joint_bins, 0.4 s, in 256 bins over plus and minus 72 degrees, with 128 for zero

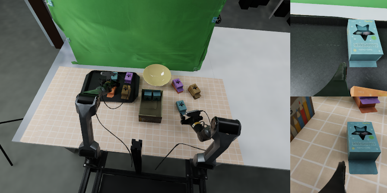R joints -8 100 -11 -26 -56 4, 315 -250 49, 82 28 -49, 32 -95 0, 72. L joints -1 120 -69 -27 -8 23, 535 299 59, 78 6 -62, 7 -100 0, 73. Camera -170 11 982, 54 3 -84, 8 -100 2

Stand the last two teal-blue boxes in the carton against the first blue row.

134 144 118 136 123 125 185 129 141 116 130 128 126 186
